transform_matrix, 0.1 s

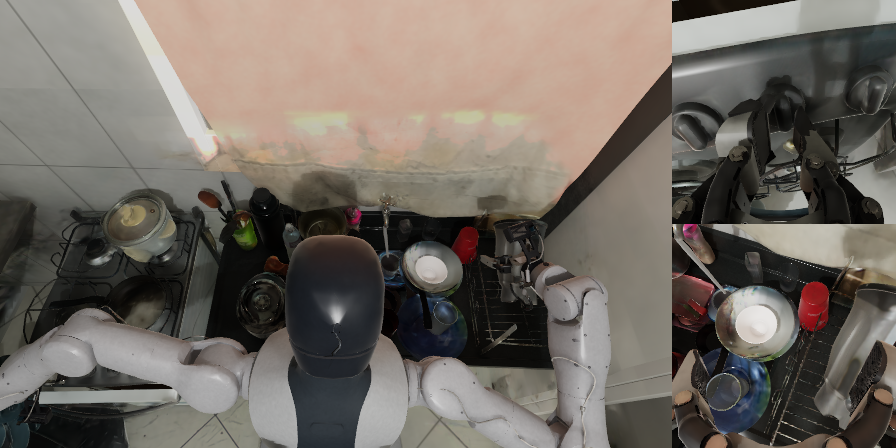R 356 -451 388, 76 29 -58, 36 -93 1, 121. L 36 829 115, 27 19 -94, 0 98 20, 14. Camera -119 -23 1280, 52 3 -85, 4 -100 -1
right matrix: 0.537 0.364 0.761 0.356 0.222 -0.931 0.289 -0.451 0.814 0.014 -0.581 0.388; gripper: 0.121
left matrix: -0.962 0.002 0.272 0.036 0.055 0.981 0.188 0.829 -0.266 0.196 -0.944 0.115; gripper: 0.014

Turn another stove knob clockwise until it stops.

left matrix: -0.962 0.004 0.272 0.036 0.058 0.980 0.189 0.829 -0.266 0.198 -0.944 0.115; gripper: 0.000
